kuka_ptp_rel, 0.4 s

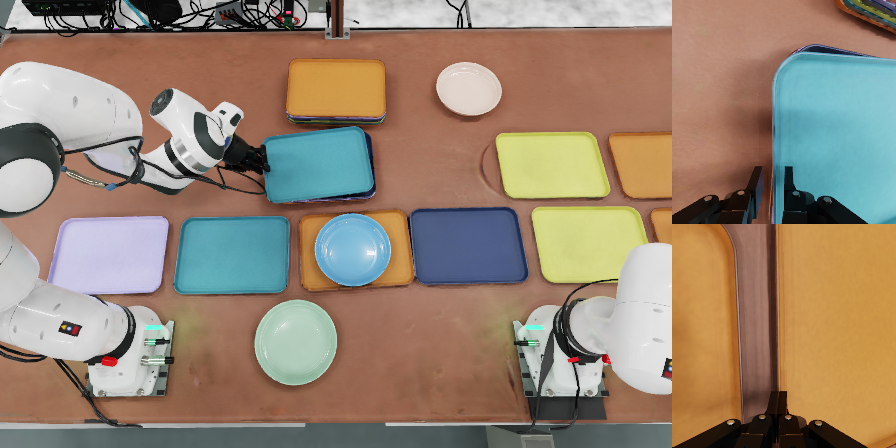R joints -111 44 48 -128 -29 167 -138, 369 -994 24, 44 1 -90, 90 2 44, 3. L joints -17 18 -16 -137 -58 163 15, 445 221 51, 7 -43 -90, 13 -89 44, 21. Camera -102 10 1043, 36 1 -93, 0 -100 -1

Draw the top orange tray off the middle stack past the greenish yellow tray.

R: PTP_REL {A1 0.02, A2 0.00, A3 0.00, A4 0.00, A5 0.16, A6 0.00, A7 -0.14}
R: GRIP(17.2)
L: PTP_REL {A1 0.00, A2 0.00, A3 0.00, A4 0.00, A5 0.00, A6 -0.10, A7 -0.11}
L: GRIP(21.7)
